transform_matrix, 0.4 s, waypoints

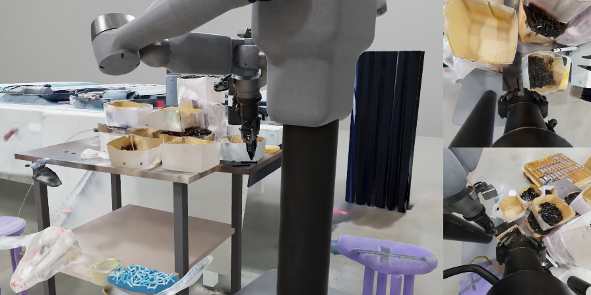R 325 -153 158, 11 46 -88, 97 -24 0, 18. L 222 -98 27, 10 -27 -96, 29 -91 29, 17. Camera -430 880 285, 60 -77 -20, -79 -62 0
right matrix: 0.211 0.971 0.111 0.325 0.858 -0.239 0.455 -0.153 0.469 -0.001 -0.883 0.158; gripper: 0.018
left matrix: 0.951 0.291 0.101 0.222 0.308 -0.912 -0.271 -0.098 0.013 0.289 -0.957 0.027; gripper: 0.017

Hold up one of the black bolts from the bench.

right matrix: 0.210 0.972 0.110 0.325 0.858 -0.237 0.455 -0.153 0.468 -0.002 -0.884 0.158; gripper: 0.017
left matrix: 0.946 0.311 0.094 0.221 0.325 -0.905 -0.275 -0.097 0.000 0.291 -0.957 0.012
